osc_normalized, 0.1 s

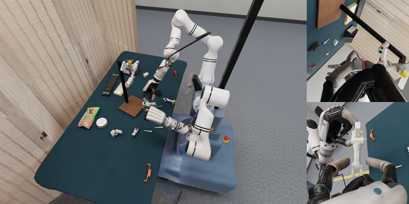R 318 118 244, -30 89 -35, 76 0 -65, 30, tips 14 94 121, 4 122 151, -8 77 94, -25 82 78, -43 76 77. L 322 195 251, 60 -74 -29, 62 21 76, 17, tips 17 97 113, 44 113 140, 34 76 79, 51 74 70, 61 81 51. Camera 133 785 1053, 15 -63 -76, -97 -24 0

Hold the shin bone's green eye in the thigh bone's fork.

[-0.006, 0.019, -0.007, 0.000, 0.000, 0.000, 0.43, 0.000, 0.000, 0.000, 0.000, 0.000, 0.000, 0.000, 0.000, 0.000, 0.000, 0.000, 0.000, 0.000, 0.000, 0.000, 0.000, 0.000, 0.000, 0.000, 0.000, 0.000, 1.00, 0.000, 0.000, 0.000, 0.000, 0.000, 0.000, 0.000, 0.000, 0.000, 0.000, 0.000, 0.000, 0.000, 0.000, 0.000]
